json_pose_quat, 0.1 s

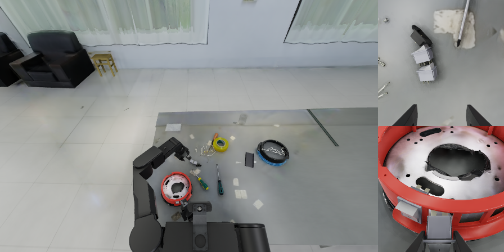R 242 89 65, 70 47 -53, 57 -82 1, 24. L 557 80 128, 1 -37 -93, -71 65 -27, 43. Camera -91 21 1158, 69 3 -72, 2 -100 -2
{"right": {"position": [0.242, 0.089, 0.065], "rotation": [0.137, -0.835, -0.263, -0.463], "gripper": 0.024}, "left": {"position": [0.557, 0.080, 0.128], "rotation": [0.066, 0.379, -0.906, 0.174], "gripper": 0.043}}

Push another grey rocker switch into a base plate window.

{"right": {"position": [0.244, 0.090, 0.064], "rotation": [0.138, -0.836, -0.265, -0.460], "gripper": 0.000}, "left": {"position": [0.557, 0.081, 0.128], "gripper": 0.044}}
